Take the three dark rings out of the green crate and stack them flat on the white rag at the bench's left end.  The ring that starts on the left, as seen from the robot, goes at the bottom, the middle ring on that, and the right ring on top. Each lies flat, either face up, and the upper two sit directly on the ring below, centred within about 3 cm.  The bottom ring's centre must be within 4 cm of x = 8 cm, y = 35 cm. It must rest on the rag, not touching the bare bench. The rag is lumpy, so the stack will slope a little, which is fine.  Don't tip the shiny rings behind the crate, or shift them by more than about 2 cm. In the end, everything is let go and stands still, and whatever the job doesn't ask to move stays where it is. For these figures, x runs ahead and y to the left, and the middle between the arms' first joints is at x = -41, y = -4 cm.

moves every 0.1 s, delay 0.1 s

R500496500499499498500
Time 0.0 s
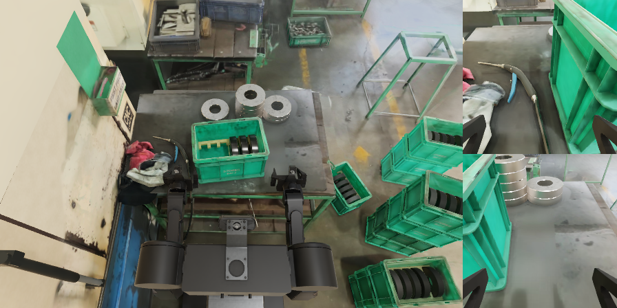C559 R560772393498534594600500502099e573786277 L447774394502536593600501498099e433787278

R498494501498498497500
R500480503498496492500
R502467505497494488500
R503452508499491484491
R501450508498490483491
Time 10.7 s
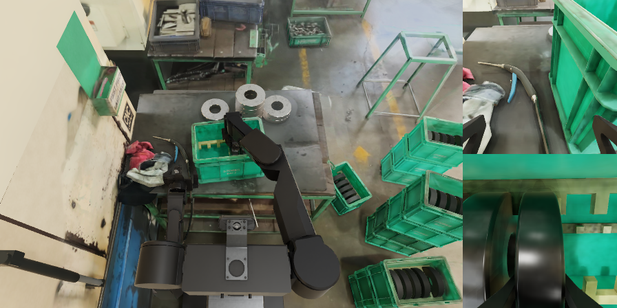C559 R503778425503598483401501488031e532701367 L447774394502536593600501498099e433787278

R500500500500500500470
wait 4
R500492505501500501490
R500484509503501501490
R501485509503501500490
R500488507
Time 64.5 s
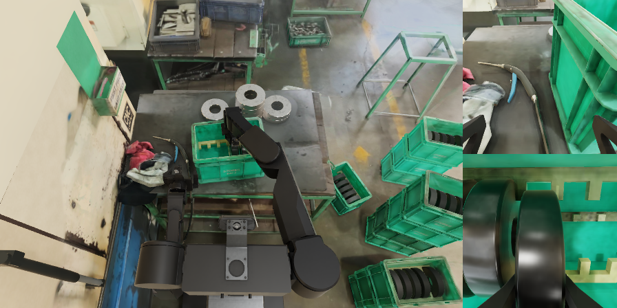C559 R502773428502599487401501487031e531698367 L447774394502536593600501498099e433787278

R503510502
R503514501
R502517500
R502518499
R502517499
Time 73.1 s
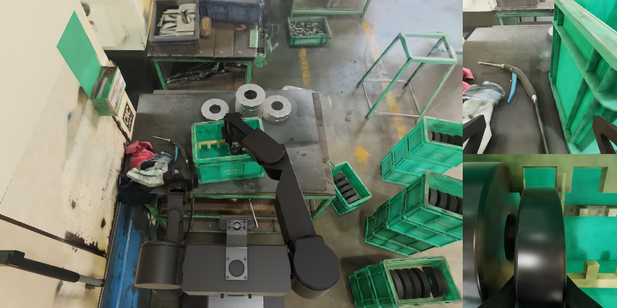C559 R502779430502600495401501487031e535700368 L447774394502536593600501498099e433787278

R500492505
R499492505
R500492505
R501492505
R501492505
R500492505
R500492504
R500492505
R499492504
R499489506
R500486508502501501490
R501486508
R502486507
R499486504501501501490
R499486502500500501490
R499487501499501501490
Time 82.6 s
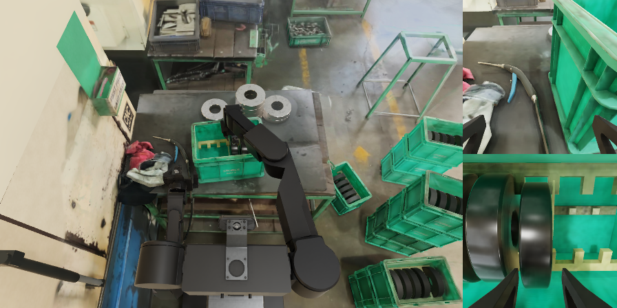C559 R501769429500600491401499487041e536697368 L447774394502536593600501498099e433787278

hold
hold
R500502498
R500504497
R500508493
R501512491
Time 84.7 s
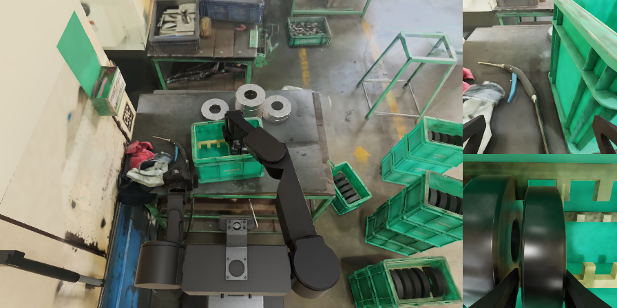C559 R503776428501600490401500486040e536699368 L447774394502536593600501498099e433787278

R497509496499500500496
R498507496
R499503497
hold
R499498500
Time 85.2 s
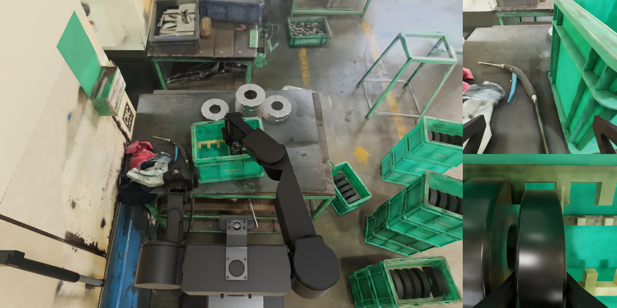C559 R502779427501599489401500487036e535701368 L447774394502536593600501498099e433787278

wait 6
R499499500500500500464
R499499500500500500464
R499499500500500500469
R499499500500500500469
R499500500500500500469
hold
hold
hold
hold
R499492504501500500490
R499484508503500501490
R499487507
R500488506
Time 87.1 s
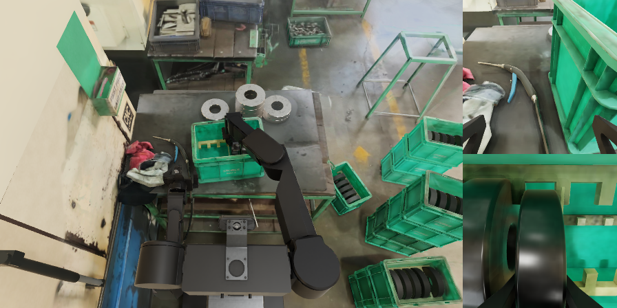C559 R502779427501599489401500487032e535701368 L447774394502536593600501498099e433787278

R501488506
R501488506
R501488506
R501488506
R500488506
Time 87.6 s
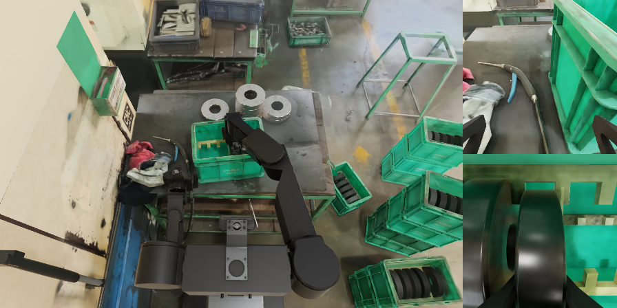C559 R502779427501599490401500487031e535701368 L447774394502536593600501498099e433787278

R500489506
R500489506
R500489506
R499489506
R500490506
R501490506
R500490505
R499490505
R499490505
R500490505
R500491505
R499490505
R499490505
R500491506
R500487507
R500484509
R502484510503501500490
R500500500500500500490
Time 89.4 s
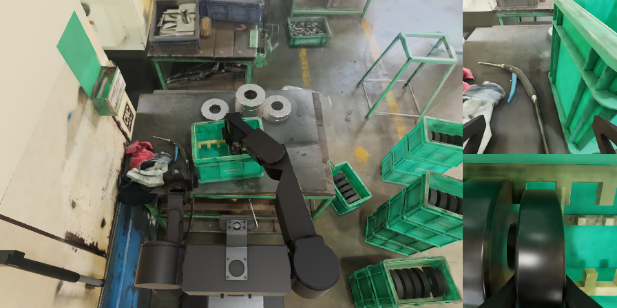C559 R502779427502600490401500486031e535700368 L447774394502536593600501498099e433787278

R500500500
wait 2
R501497502e498499500
R502493505501501499490e495498499
R502491507e494497499
R502491507e495498499
R502492507
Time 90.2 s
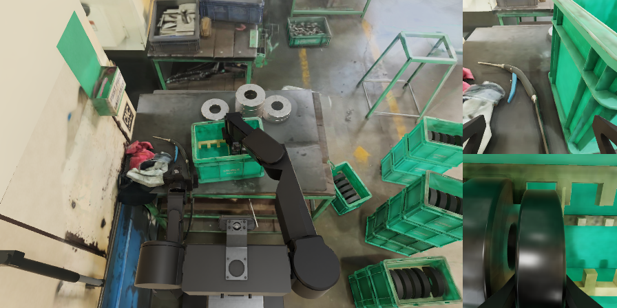C559 R502779427501599490401500486032e535700368 L447774394502536593600501498099e433787278

R502492507
R502492507
R502492507
R502492507
R502492507
R502492507
R502492507
R502492507
R502492507
R502492507
R502492507
R502492507
R502492506
R502491504
R502490502
R501490501
R499490500
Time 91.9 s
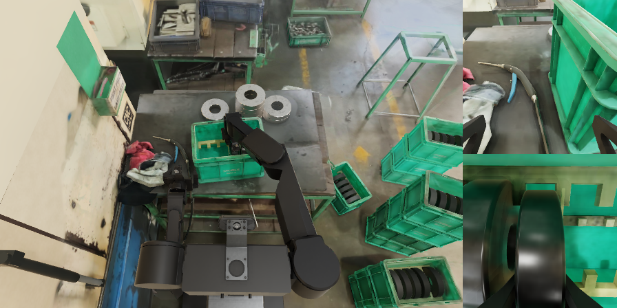C559 R502778427503599490401502486032e535700368 L447774394502536593600501498099e433787278

R499489499
R499489499
R500500500500500500490
R500500500
R500502504
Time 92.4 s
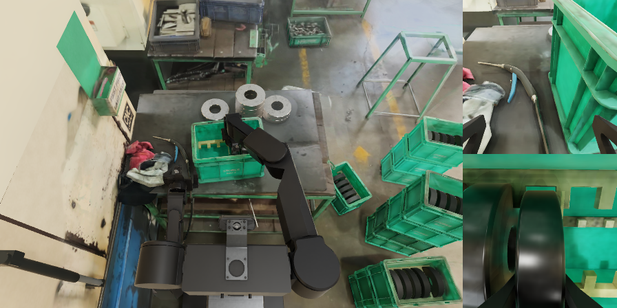C559 R502778426503600491401502486031e536699368 L447774394502536593600501498099e433787278

R502503510
R502505515
R502506517502504499490
R503507518503504499490
R504510518503504499490
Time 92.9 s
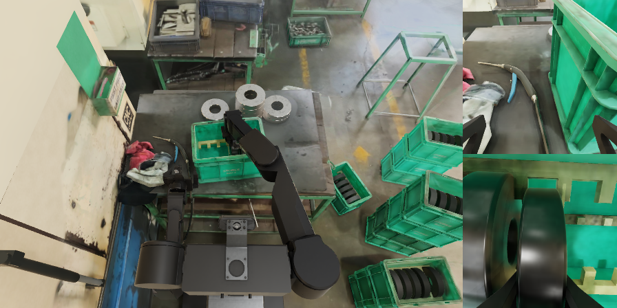C559 R502778429502599487401500483032e529702367 L447774394502536593600501498099e433787278

R505511517503505498490
R505512511501504498490
R506512510501503498490
R506512509501503498490
R506512508501503498490
R507512507501503498490
R506511503503503499490e500507499
R505512499501503499490e508504502
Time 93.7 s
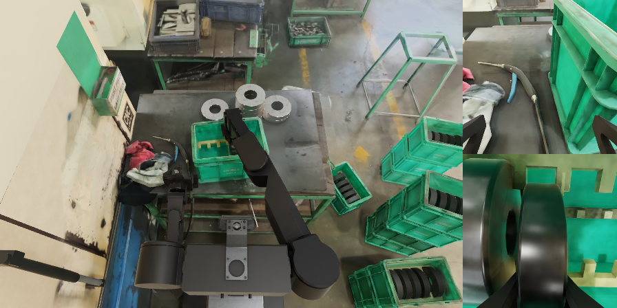C559 R502778431501599488401499484032e522705364 L447774394502536593600501498099e433787278

R505513494499503499490e518501506
R500513485495503502490e525498508
R501513478494498498490e527496508
R500512476494498498490e524498506
R500511478494498499490e519500505
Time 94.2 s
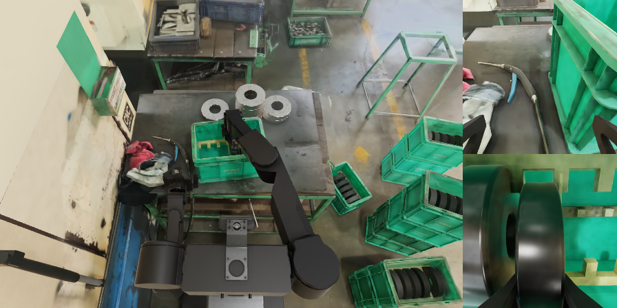C559 R502777430502599490401501488031e530703367 L447774394502536593600501498099e433787278

R500511484494499499490e509504502
R500512488495499500490
R500513490496500501490
R499513491496500501490
R499512491496500500490
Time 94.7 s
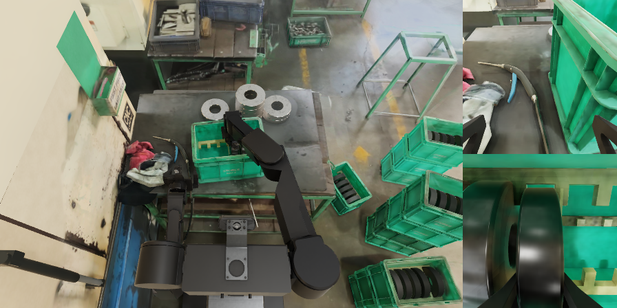C559 R502777427503599488401501487031e534701368 L447774394502536593600501498099e433787278

R499512491497501500490
R501513491497501500490
R500512491496500500490
R499512491496500501490
R500512491497500500490
R500512492497500500490
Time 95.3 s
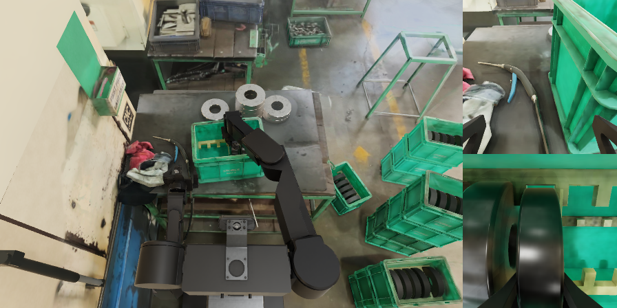C559 R502777427503599487401501487031e534701368 L447774394502536593600501498099e433787278

R499512492497500500490
R499512492
R500512493
R500512493
R501511493
R501508496
R499508495
R500508495
R502508496
R501508496
R500508496
R501508496
R502508496
R502508496
R501508496
R501498498
R501489500
R501489501
R500493502
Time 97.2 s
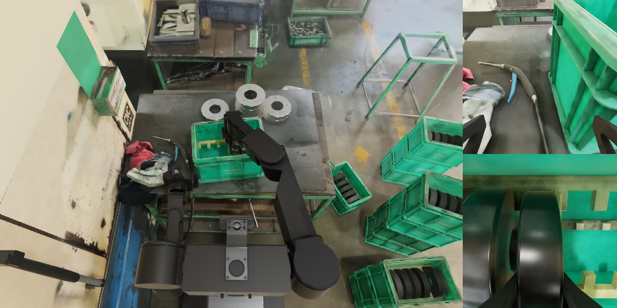C559 R503777426503599485401501487031e535701368 L447774394502536593600501498099e433787278

R499493502
R499493502
R500493503
R500493502
R500494503
R499494502
R499494503
R500494503
R500494503
R501494503
R500494503
R499494503
R500495503
R501495503
R500495503
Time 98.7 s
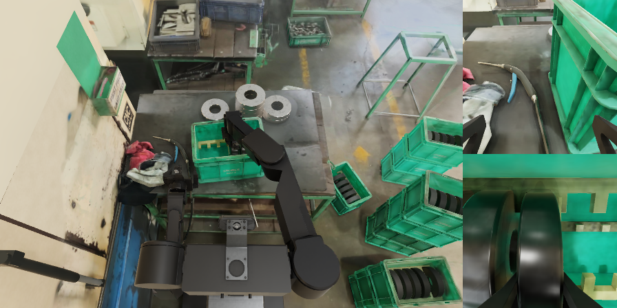C559 R502777425503599484401501487031e535701368 L447774394502536593600501498099e433787278

R499495503
R500495503
R500495503
R500495503
R500495503
R500495503
R499495503
R499495503
R500495503
R500495503
R500495503
R499495503
R499495503
R500495503
R501495504
R500495503
R500495503
R500495503
R499495503
R500495503
R500495503
R500495503
R499495503
R500495503
R500495503
R500496503
R499495503
R500495503
R501495504
R500495503
R500495503
R501495504
R500495504
R501495504
R501495504
R501495504
R501495504
R501494505502500501490
R501494505
R499493504
R499493504
R499493504
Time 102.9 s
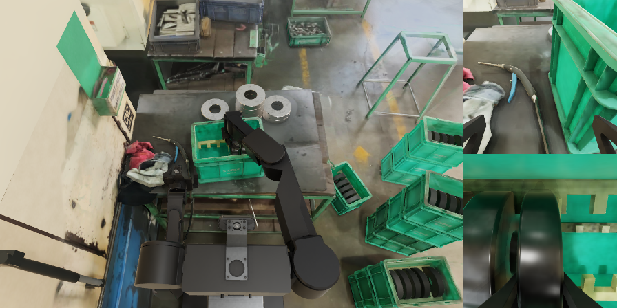C559 R502777425503599484401501487031e535701368 L447774394502536593600501498099e433787278

R499492505e495491499
R499492505e495491499
R501492506503500498490
R499491506503500498490
R499491507503500499490
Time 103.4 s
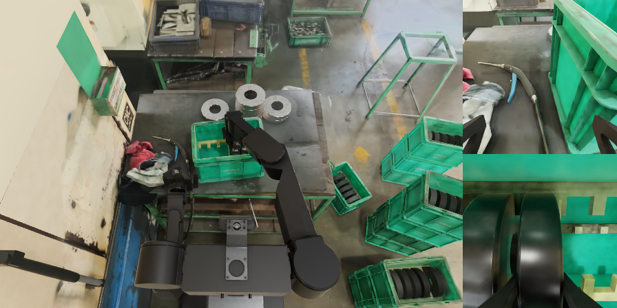C559 R503777425501598483401499487031e535700368 L447774394502536593600501498099e433787278

R499491507503500499490
R499490507503500499490
R499490508503500499490
R499489508504500499490
R499489508504501499490
R499488508504500499490
R500488509503500499490
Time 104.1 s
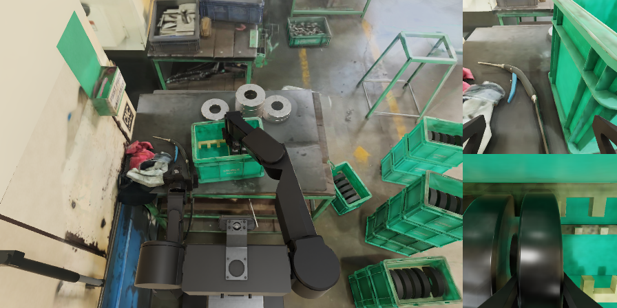C559 R503777424502598482401500487031e535700368 L447774394502536593600501498099e433787278

R500488509503500499490
R500487510504501499490
R500487510504501499490
R499487510504501499490
R500486510504501499490
R500486510504501499490
R499486510504501499490
R499486510504501499490
R499486510504500499490
R499486510504500500490
R500486510504501499490
R500486510504501499490
R499486510504501499490
R499486510504501500490
R499486510504501500490
R499486510504500500490
R499486510504500499490
R500486510504501499490
R500486510504501499490
R500486509503501499490
R499486508503501499490
R500487508503501499490
R499487509504500500490
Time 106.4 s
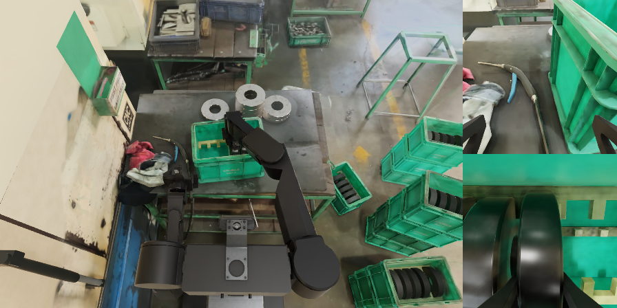C559 R503777424503598481401500487031e535700368 L447774394502536593600501498099e433787278

R500487508504500500490
R500487508503501499490
R501487508e497491499
R500487508
R500500500500500500490
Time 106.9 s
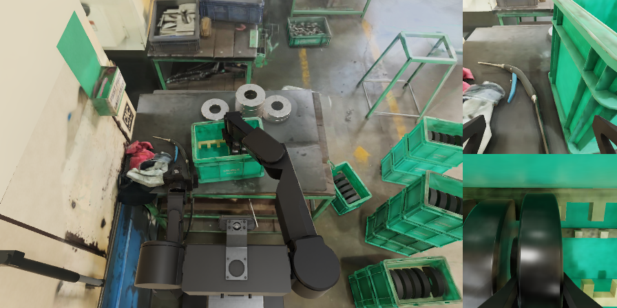C559 R503777423503598481401500487031e535699368 L447774394502536593600501498099e433787278

R500500500
R500499506
R500498511
R499498516
R499498520503502499490
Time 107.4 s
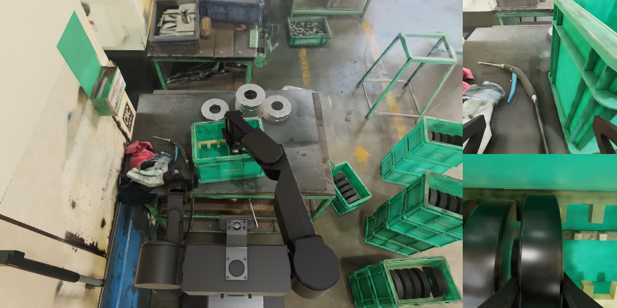C559 R503777423503597477401499485032e532701367 L447774394502536593600501498099e433787278

R499497521505503499490
R500496522505504499490
R500497521503503498490
R500497522
R500497527
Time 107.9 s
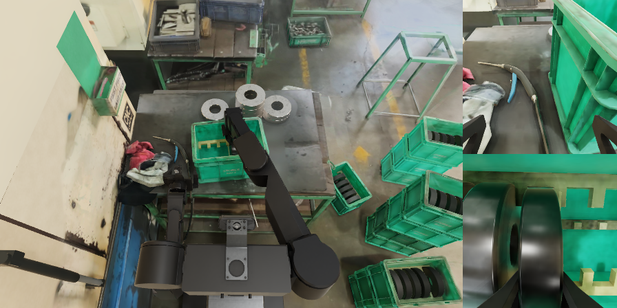C559 R502776428502598480401499486032e522705364 L447774394502536593600501498099e433787278

R499497532
R499496537
R499496542
R501499504503501499490e497500499
R501501503503501499490e503498501
R500502500502501499490e512495505
R499504495e520493507
R500505491500498498490e523493508
R501506486499498497490e525495507
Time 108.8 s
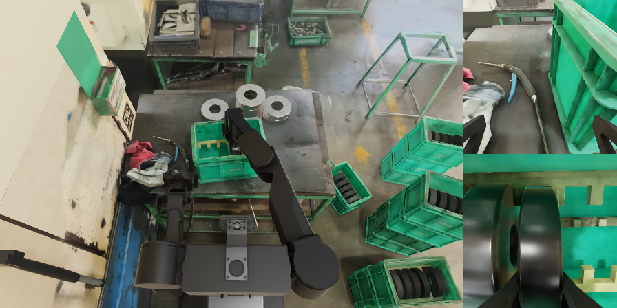C559 R502776427502598482401500488031e527702366 L447774394502536593600501498099e433787278

R500506484e526496507
R501506483497498501490e524496506
R500506485497498501490e515499503
R500500500500500500490
R500500500500500500490
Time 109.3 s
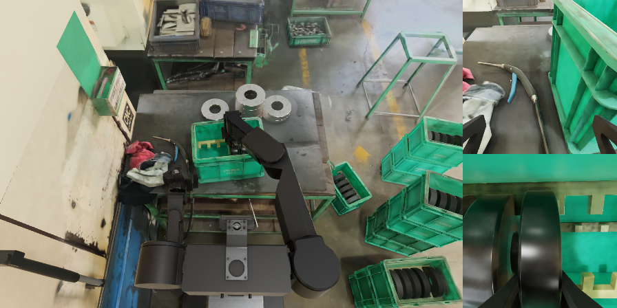C559 R503775424503599484401501488031e535699368 L447774394502536593600501498099e433787278

R501498508
R500496512
R499494516502503499490
R495490520
R496489524505505499490
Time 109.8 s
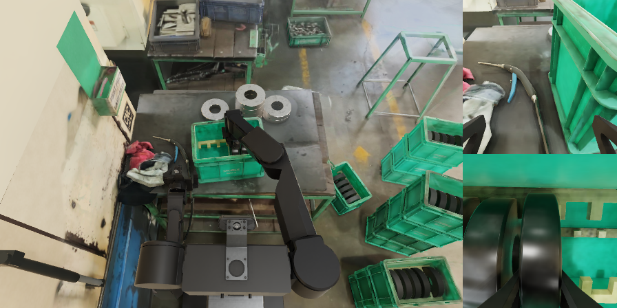C559 R503775424503598479401500486032e533699368 L447774394502536593600501498099e433787278

R497487523505505500490
R494484524505501500490
R493483527506505498490
R495482526504502499490
R494480529503502500490
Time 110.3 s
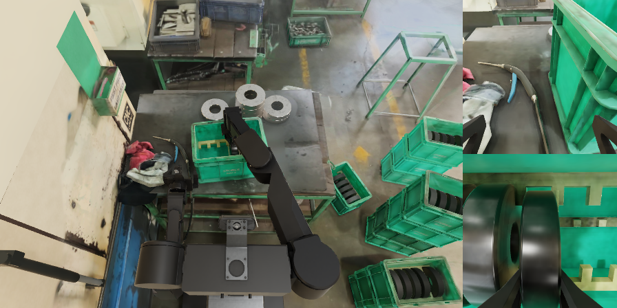C559 R502774428503598481401501488031e524702365 L447774394502536593600501498099e433787278

R493478533503502499490
R492475537503502499490
R501486510504502499514
R501486510504502499512
R500488509504502499510
R502517496
R502544483494500499500
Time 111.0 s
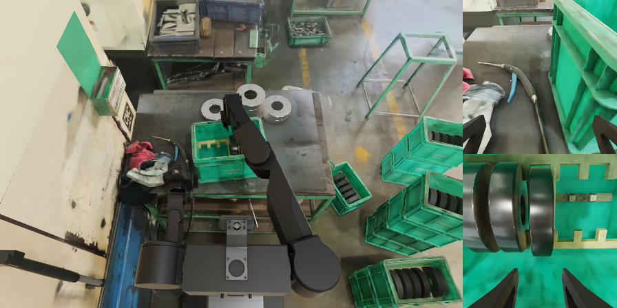C559 R502759435503600491401502490041e522695365 L447774394502536593600501498099e433787278

R500538484494499499500e503520501
R498518489496497500500e501510500
R505506500
R510501503501500496500
R503502500
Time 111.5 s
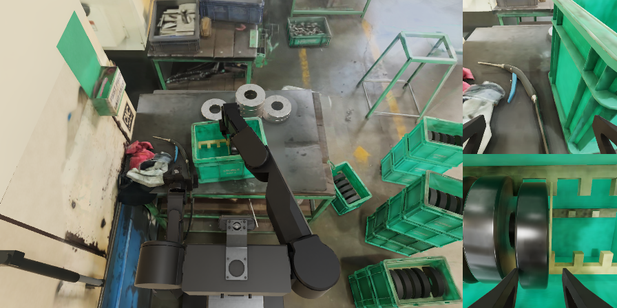C559 R500769430503599485401501488041e522700364 L447774394502536593600501498099e433787278

R502501502
R501502500e503502501
R500503498e504502501
R492504495498499503500
R504502500500497496500
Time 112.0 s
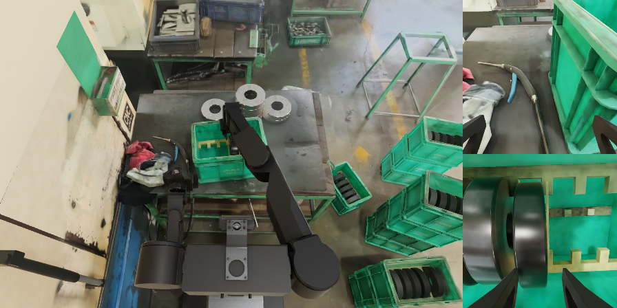C559 R500769430501599484401499489041e522700365 L447774394502536593600501498099e433787278

hold
Re505499502
R495499498e507496503
R490501495497503509500
R507500502
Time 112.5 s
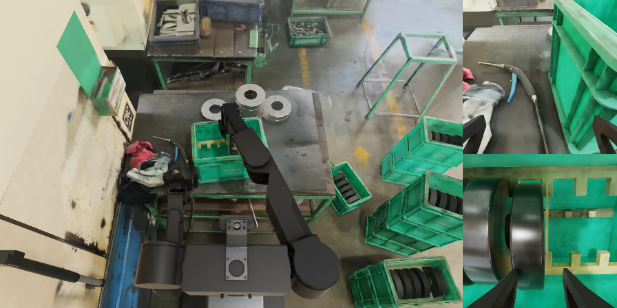C559 R499769430502599485401500489042e522701364 L447774394502536593600501498099e433787278

R505500501e498499499
R505500502e495500498
R511501503502498493500
R490502496498501505500
R494500497
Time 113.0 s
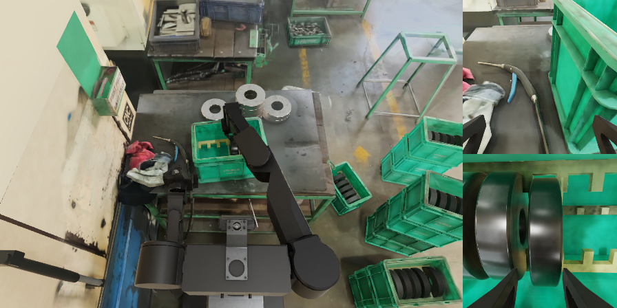C559 R503769431505599486401503489042e523700365 L447774394502536593600501498099e433787278

R496499499
R500498500e497500499
R501497503
R502496503501499497500
R498498501
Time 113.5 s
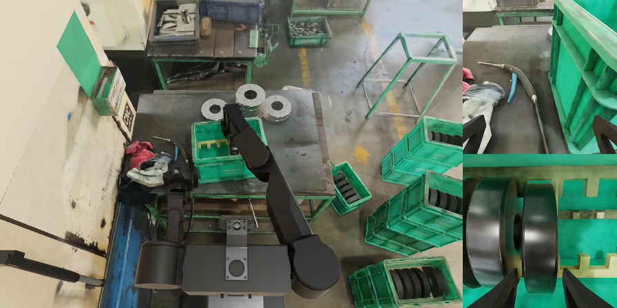C559 R502770430504599484401502488042e523700365 L447774394502536593600501498099e433787278

R497499501e504498501
R496503497e508498503
R484505491495500509500
R501505497
R501501499
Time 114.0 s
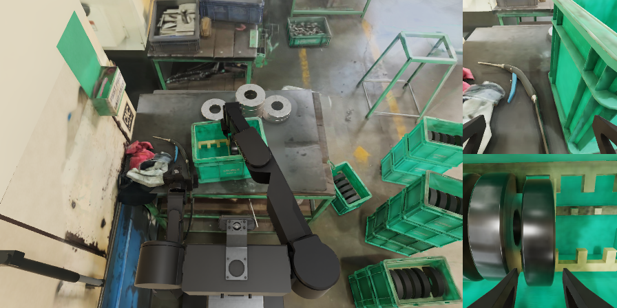C559 R501769431502599485401501489042e523700365 L447774394502536593600501498099e433787278

hold
hold
hold
hold
hold
